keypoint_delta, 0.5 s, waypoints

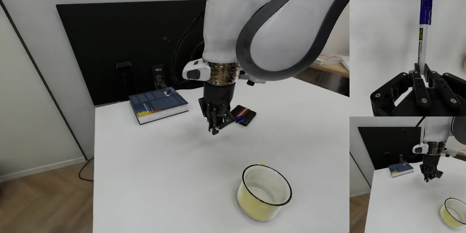R 109 313 368, 3 100 5, 49 3 -87, 15. Camera 410, -2 58 81, 100 4 0

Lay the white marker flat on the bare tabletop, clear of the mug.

R507538506516500484502498509
